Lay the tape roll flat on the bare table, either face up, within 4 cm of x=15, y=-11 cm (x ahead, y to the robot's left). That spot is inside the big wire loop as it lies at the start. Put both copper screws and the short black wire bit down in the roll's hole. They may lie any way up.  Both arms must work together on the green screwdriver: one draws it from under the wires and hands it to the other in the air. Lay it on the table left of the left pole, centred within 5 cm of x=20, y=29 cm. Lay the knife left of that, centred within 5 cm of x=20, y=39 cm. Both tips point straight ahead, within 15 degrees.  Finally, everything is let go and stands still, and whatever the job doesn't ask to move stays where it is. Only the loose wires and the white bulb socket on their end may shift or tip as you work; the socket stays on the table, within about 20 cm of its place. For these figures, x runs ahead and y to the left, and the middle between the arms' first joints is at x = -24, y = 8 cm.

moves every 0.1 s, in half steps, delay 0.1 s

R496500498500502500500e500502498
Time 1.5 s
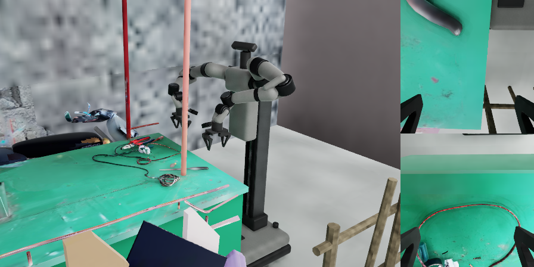C520 R474675738498600503556503417089e488605819 L523672662498600499583502556089e600586646

R487502491498510500500e498504496 L506504500
R468506482496524500500e495508490 L506504500
R452508472494534500500e493512485 L504502498
R441510465494542498500e488516479 L504502498
R428510458492548499500e486518471 L506504500
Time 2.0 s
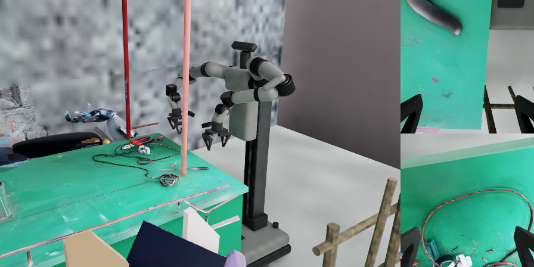C520 R467676735499600501540502408089e487606817 L523672662498600499583502556089e600586646

R418510456492554501500e483518467 L504504500
R416514457494558500500e483516461
R414516457494560500500e480514455
R414516459496560500500e480512449
R415516465498558502500e480508445
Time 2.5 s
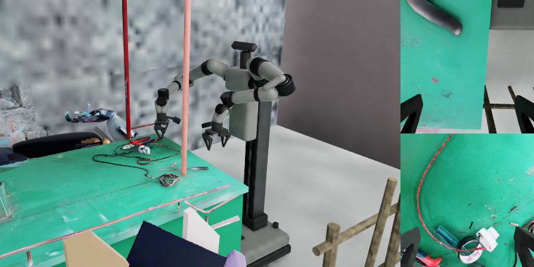C520 R445681726499600499488499401089e483610807 L523672662498600499583502556089e600586646

R421518470500558504500e479504443
R428516474502556506500e481500441
R432512479505552508500e483496439
R439508485507548507500e485492441
R447504488507542509500e487490443
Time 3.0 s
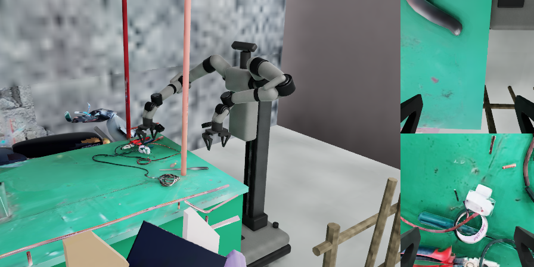C520 R426686722496600504441501420089e478611794 L523672662498600499583502556089e600586646

R455500492507538511500e490490449
R463496493507532511500e492490454
R470494496507524509500e495490462
R478494498505518508500e496492472
R486494497502510506500e499494484
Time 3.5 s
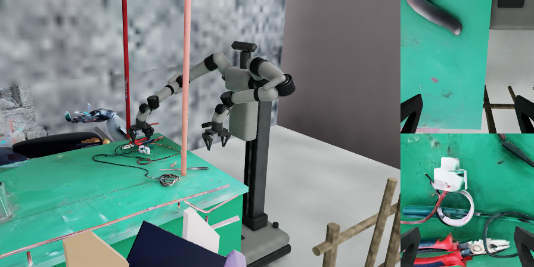C520 R417686722492599513419501441089e476609783 L523672662498600499583502556089e600586646

R494498498e500496494
hold
hold
hold
hold
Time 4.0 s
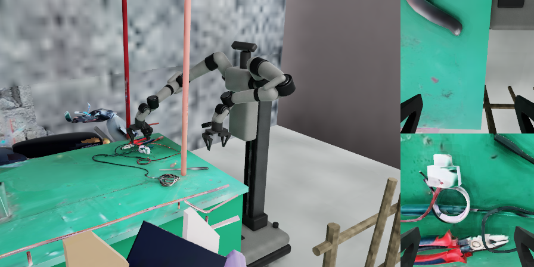C520 R416686722491599514418501443089e476608781 L523672662498600499583502556089e600586646

hold
hold
hold
R498512500500500500460
R498522502500500500460
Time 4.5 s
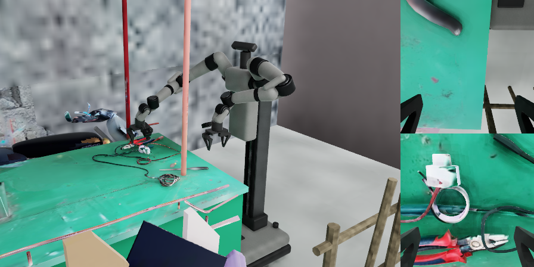C520 R415686722491599514417500444082e476608781 L523672662498600499583502556089e600586646

R498528502500500500460
R500528502500500500468
R502528502500500498483
R500522500500498498495
R498516498
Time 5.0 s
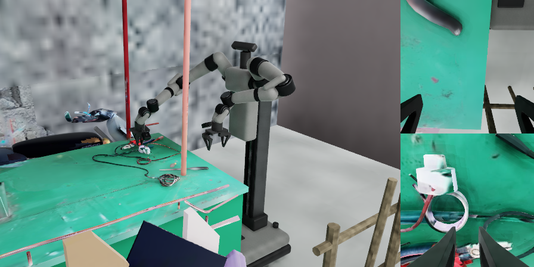C520 R414691723490598515417500444021e476610779 L523672662498600499583502556089e600586646

R500516500
R500516500
R500516500
R500514500
R500512498
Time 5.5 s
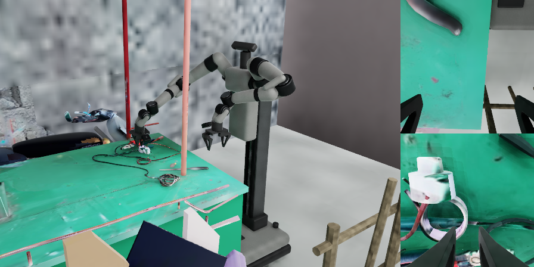C520 R414695723490598515417500444021e476612778 L523672662498600499583502556089e600586646

R498510500
R500510500
R500512500
R500512498
R500512498
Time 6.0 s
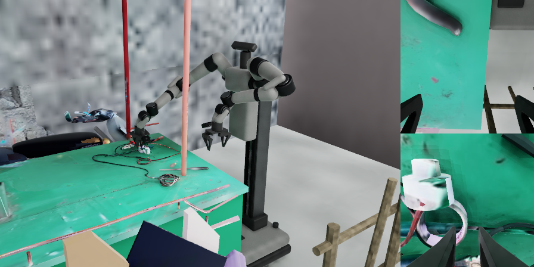C520 R414697724490598515417500444021e477613778 L523672662498600499583502556089e600586646

R500510498
R500510500
R500512500
R500512500
R502512500
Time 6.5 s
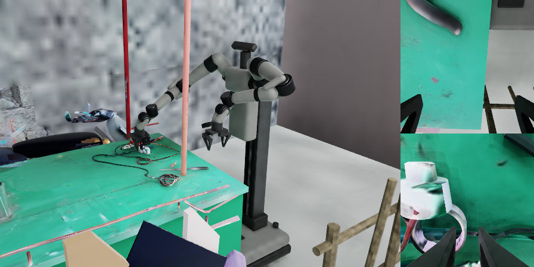C520 R413699724490598515417500444021e477615777 L523672662498600499583502556089e600586646

R500508500
R500504500
hold
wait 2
R500500498498500500495
R500500498498500500495
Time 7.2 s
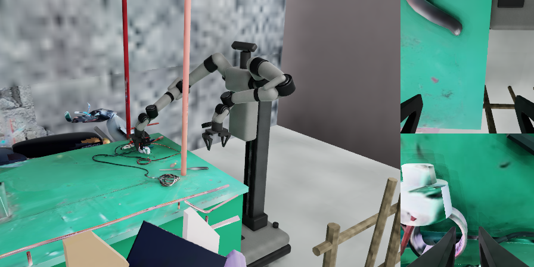C520 R413700724490598515417500444020e477615776 L523672662498600499583502556089e600586646

R500502502500500500492
R500500500500500500493
R500500500500500500494
R500500500500500500495
R500500500500500500495
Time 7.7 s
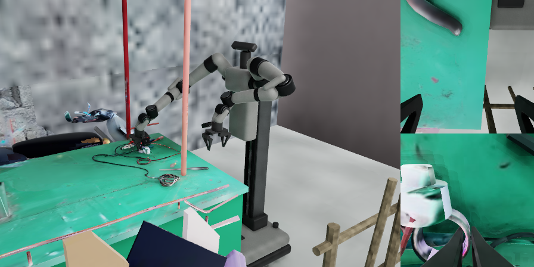C520 R413701724490598515417500444008e477615776 L523672662498600499583502556089e600586646

R500500500500500500495
R500500500500500500495
R500500500500500500495
R500500500500500500506
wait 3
R490494503
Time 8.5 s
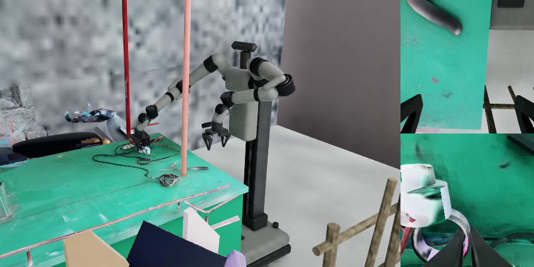C520 R413701724490598515417500444007e477615776 L523672662498600499583502556089e600586646

R480488506
R481486508
R488480505
R492472501
R492464501
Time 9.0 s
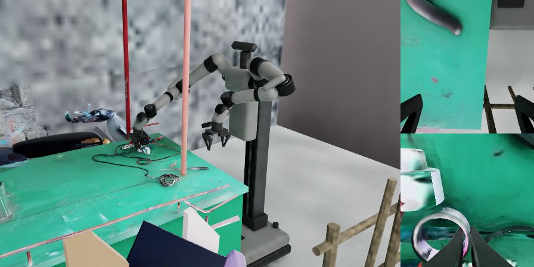C520 R411699725490599514417500444007e477615776 L523672662498600499583502556089e600586646

R494470502
R496472504
R498470504
R496466502
R496466502
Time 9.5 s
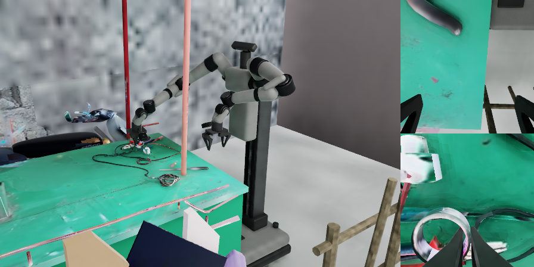C520 R409692725490599514418500443007e476612778 L523672662498600499583502556089e600586646

R512478501498500496500
R526488502494502494500
R533496505493502493500
R531498508494502494500
R529500508494502494500
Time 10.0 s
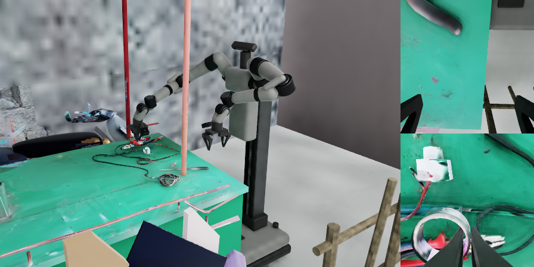C520 R413686723493599508418499443007e476608782 L523672662498600499583502556089e600586646

R525504506496500494500
R523504506496500494500
R528504502494502494500
R532506503494502494500
R533506505493500493500
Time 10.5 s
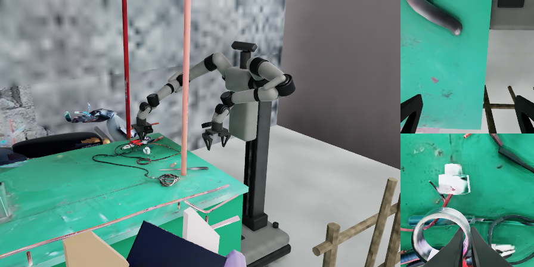C520 R419686723497600502418499443007e477608788 L523672662498600499583502556089e600586646

R533506505493500493500
R531504506494502494500
R532504503492502495500
R520506504496502494500
R521508506498502494500
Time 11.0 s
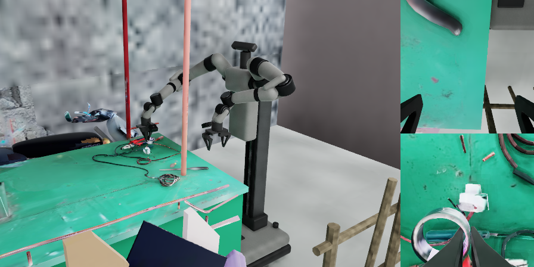C520 R427687722502600494418498443007e478607794 L523672662498600499583502556089e600586646

R528504502496500494500
R530504504494500494500
R530506504494502494500
R533508505493502493500
R532506503493502493500
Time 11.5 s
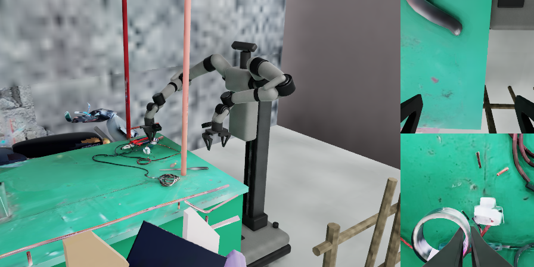C520 R433687722506599489418499443007e479607797 L523672662498600499583502556089e600586646

R530506504494502494500
R530510504496500496500
R529514506
R531516506500502496500
R532518503
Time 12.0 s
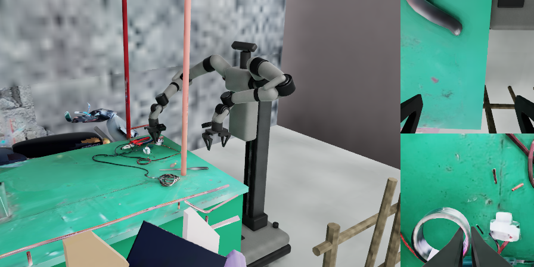C520 R440689722509598484418499443007e480607801 L523672662498600499583502556089e600586646

R530516504498502498500
R530516504
R529518506500500496500
R523514506
R518514505
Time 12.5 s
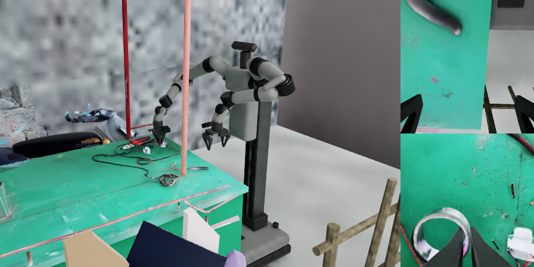C520 R446692722511598482418499443007e481608803 L523672662498600499583502556089e600586646

R516516503
R516520503
R516518503
R514516503
R512514501
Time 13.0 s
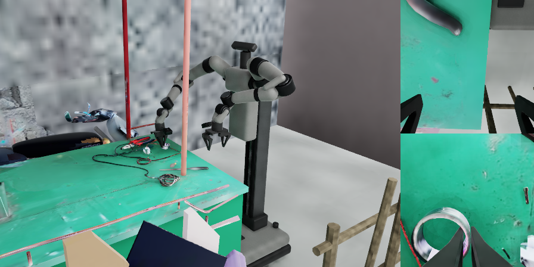C520 R449695722511598482418499443007e481609803 L523672662498600499583502556089e600586646

R512514501
R512514501
R510510499
R508508499
R506510500
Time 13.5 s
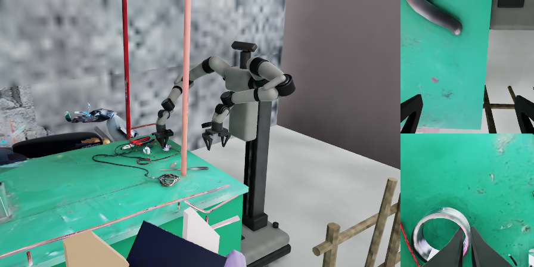C520 R450698723511598483418499443007e482610803 L523672662498600499583502556089e600586646

R504512502
R504514500
R504514500
R504514502
R504514502
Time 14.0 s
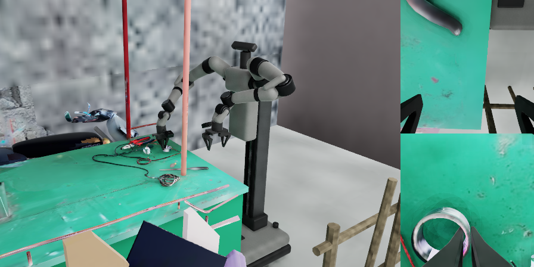C520 R450699722511598482418499443007e482612803 L523672662498600499583502556089e600586646

R504514502
R504514502
R504514502
R504512502
R504508502
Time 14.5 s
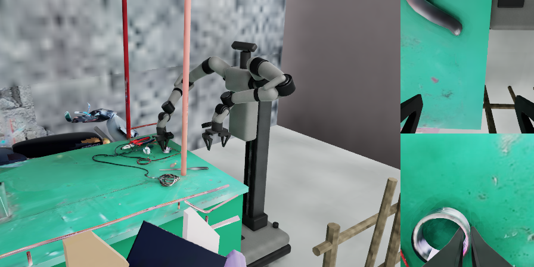C520 R450702722511598483417499444007e482613802 L523672662498600499583502556089e600586646

R504504500
R502504500
R502504502
hold
hold
hold
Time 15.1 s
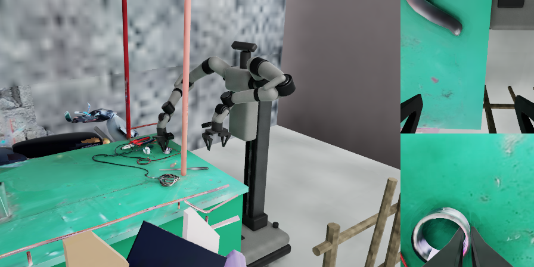C520 R451702722511598483418500443007e482613802 L523672662498600499583502556089e600586646

hold
R500498500500502500515
R500496500500502500515
R502486500500500500511
R500474500
R502470502
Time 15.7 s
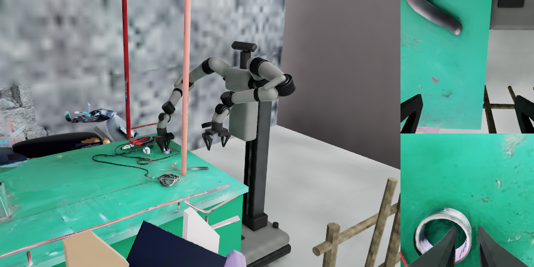C520 R451702722512598482418500443021e482613802 L523672662498600499583502556089e600586646

R498464502
R500474502
R500476502
R502472504
R500464502
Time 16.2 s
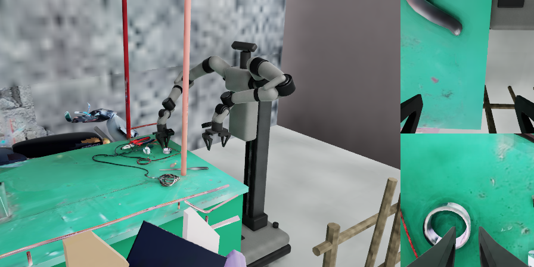C520 R451696722511598482418499443021e482609803 L523672662498600499583502556089e600586646

R498464502
R500474502
R500486502
R502494502
R502496502
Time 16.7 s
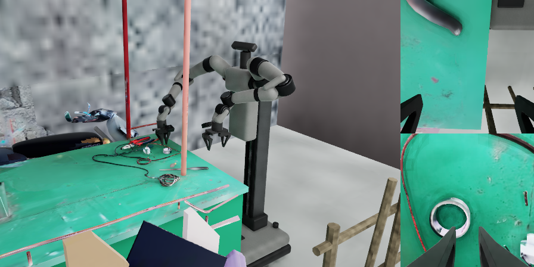C520 R451691722511598482418499443021e482606804 L523672662498600499583502556089e600586646

R500496502
R502496502
R502496502
R500496502
hold
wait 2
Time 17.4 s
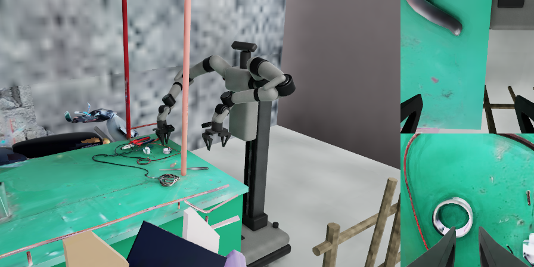C520 R452691722512598483418500443021e482606804 L523672662498600499583502556089e600586646

hold
R491502491502496502500
R484504481504492504500
R480506474505490508500
R486508471504490506500
R486512473506490506500
R486514475506490504500
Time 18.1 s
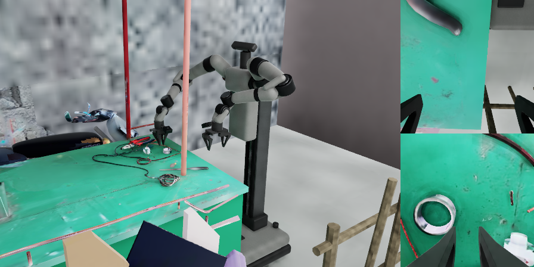C520 R447691719508599488420499439021e480608800 L523672662498600499583502556089e600586646

R494508478504492502500
R492508481504490504500
R488510479506490506500
R486514477506490506500
R488510473504488504500
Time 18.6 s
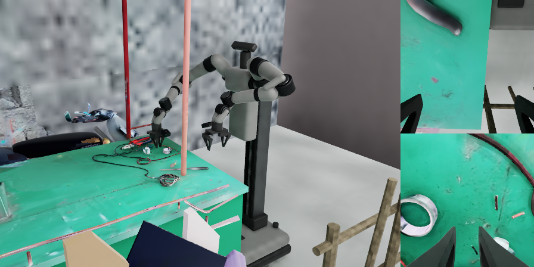C520 R443693714505600493425499434021e478610793 L523672662498600499583502556089e600586646

R486510473506488504500
R486510477506490506500
R492508479504492504500
R499516486504492502500
R497520490504494502500
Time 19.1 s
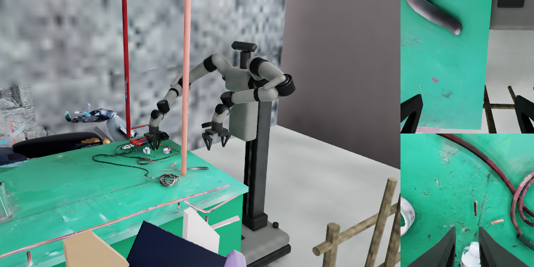C520 R439694709501600497429499429021e477612786 L523672662498600499583502556089e600586646

R499522492502494502500
R499522492
R499522492502496502500
R497516492
R504516494
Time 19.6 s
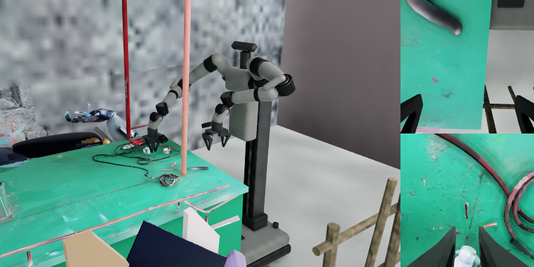C520 R437697707499600500431499427021e477614783 L523672662498600499583502556089e600586646

R506518498
R504520500
R504520498
R502518496
R504516496
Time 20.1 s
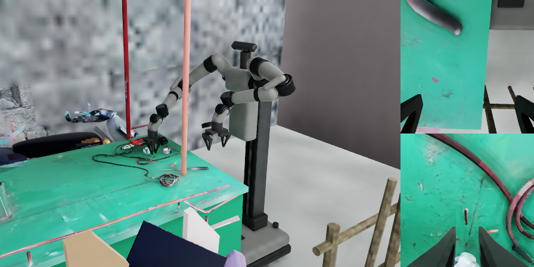C520 R437699707500600500431500427021e478615782 L523672662498600499583502556089e600586646

R504516498
R502516498
R502518498
R502518498
R504516496
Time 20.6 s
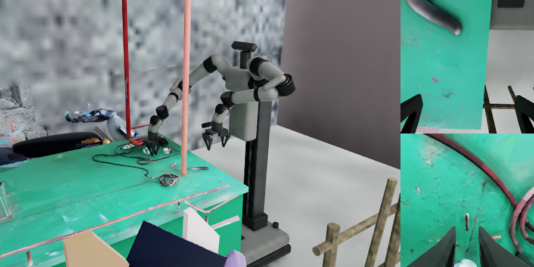C520 R437702707500600500432500427021e478617781 L523672662498600499583502556089e600586646

R502516496
R502516496
R502514498
R502510496
R502506496
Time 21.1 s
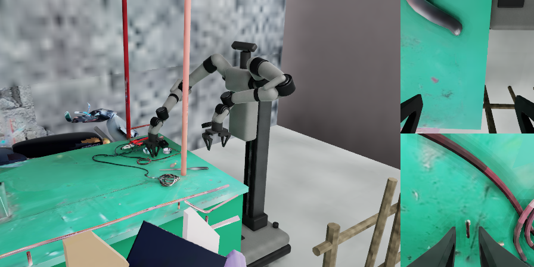C520 R438704707500600501432500427021e478618780 L523672662498600499583502556089e600586646

R502506496
R502506496
R502506496
R502504498
hold
hold
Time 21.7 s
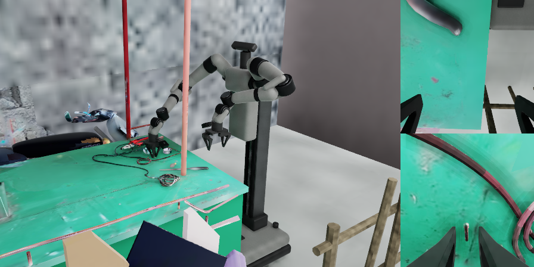C520 R438704707499600500432500427021e478618780 L523672662498600499583502556089e600586646

hold
R500504500
R500506500
R500504500
hold
R502504502
R502504502
R502504502
hold
R500502500500500500495
R500502500500500500495
R500504500500500500495
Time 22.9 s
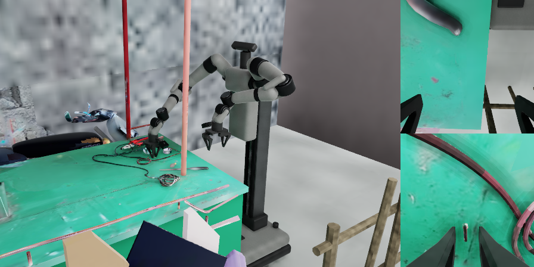C520 R437704707499600500432499426020e478618780 L523672662498600499583502556089e600586646

R500502502500500500495
R502502502500500500495
R502502502500500500495
R500500500500500500495
R500500500500500500495
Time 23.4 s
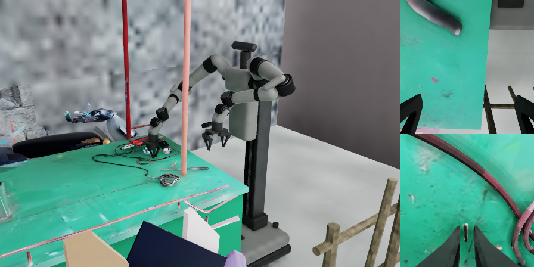C520 R438704707499600500432499426012e478618780 L523672662498600499583502556089e600586646

R500500500500500500495
R500500500500500500495
hold
hold
hold
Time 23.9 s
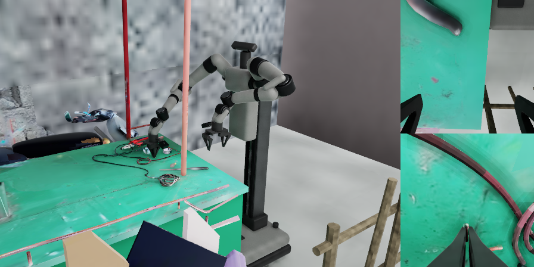C520 R438704707499600500432500426003e478618780 L523672662498600499583502556089e600586646

hold
R500488500500500500509
R500476500
R498468500
R500476504
R498472506
R502470506
R500464504
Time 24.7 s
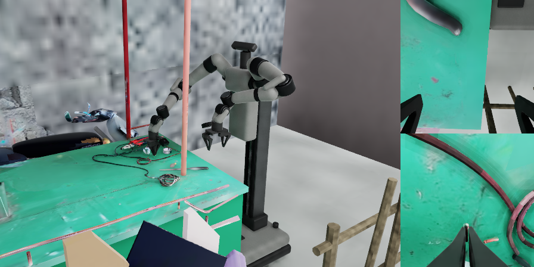C520 R438700706500600499433499426003e478616781 L523672662498600499583502556089e600586646

R498472504
R500486504
R502494504
R504496504
R504496504
R504496504
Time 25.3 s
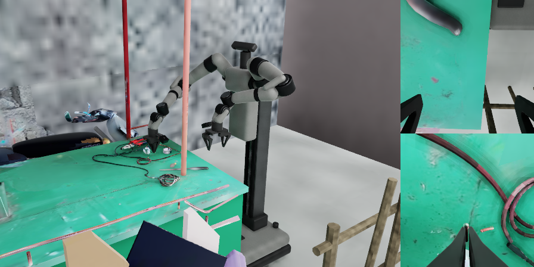C520 R438697706499600499433499426003e477614782 L523672662498600499583502556089e600586646

R500496502
R498496502
hold
hold
hold
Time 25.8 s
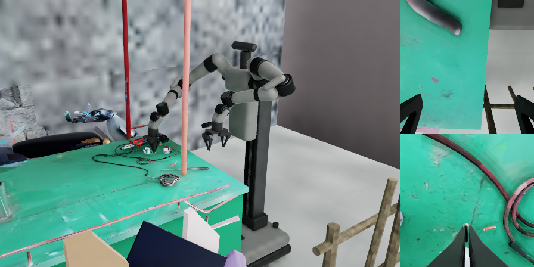C520 R438696707500600500432500426003e477613783 L523672662498600499583502556089e600586646

hold
R509500509500508500500
R518500519500516500500
R520502522500520500500
R514502521498518500500
R516504519498518500500
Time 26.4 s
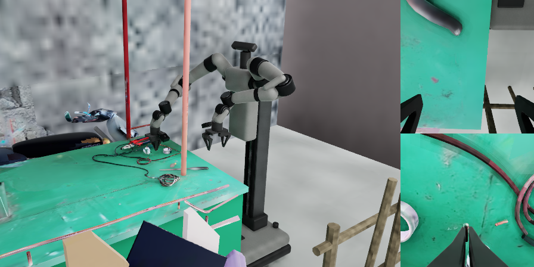C520 R441694710500600500425500434003e478613785 L523672662498600499583502556089e600586646

R520506522500518500500
R522506522500518502500
R518504521500518502500
R518506521500518500500
R518506521498520500500
